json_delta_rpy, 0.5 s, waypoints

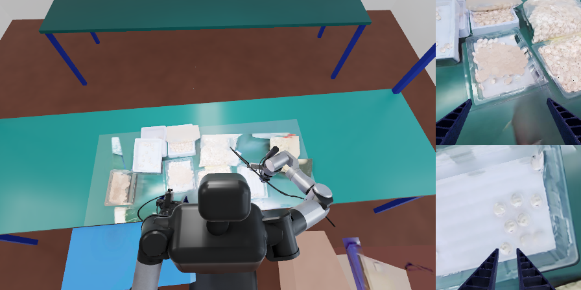R 379 -260 26, 7 25 -96, 97 -24 1, 26. L 250 225 110, 82 -12 -56, -15 -99 -1, 103. Camera -128 -11 1390, 47 0 -88, -2 -100 -1

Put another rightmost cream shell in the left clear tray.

{"right": {"position": {"x": -2.4, "y": 1.6, "z": -6.5}, "rotation": {"roll": 0.0, "pitch": 0.2, "yaw": 0.3}, "grip": 0.26}}
